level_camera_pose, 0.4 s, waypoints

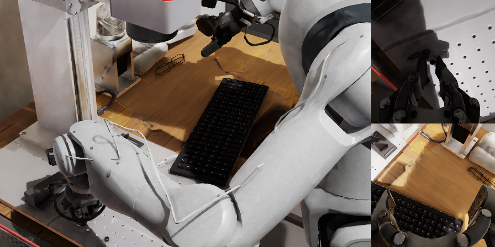R 34 733 1303, -82 57 -3, -5 -2 100, 121. L -208 883 850, -15 94 30, 90 0 44, 8. Camera 921, 0 61 80, 100 0 0
R509683576418557497495498600121 L448721463485594530590500544008

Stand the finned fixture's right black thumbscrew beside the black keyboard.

L448721463485594530590500544022
